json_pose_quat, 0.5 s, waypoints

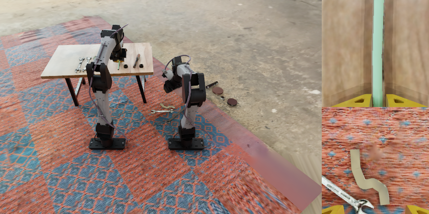R 319 -137 154, 37 27 -89, 60 -80 1, 41. L 412 175 303, 48 3 -88, 6 -100 0, 8. Camera -741 -84 990, 73 0 -68, 0 -100 0
{"right": {"position": [0.319, -0.137, 0.154], "rotation": [0.070, -0.921, -0.310, -0.226], "gripper": 0.041}, "left": {"position": [0.412, 0.175, 0.303], "rotation": [0.010, -0.968, -0.029, -0.248], "gripper": 0.008}}

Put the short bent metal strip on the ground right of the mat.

{"right": {"position": [0.323, -0.095, 0.051], "rotation": [0.083, -0.912, -0.320, -0.242]}, "left": {"position": [0.412, 0.176, 0.305], "rotation": [0.011, -0.968, -0.030, -0.250], "gripper": 0.003}}
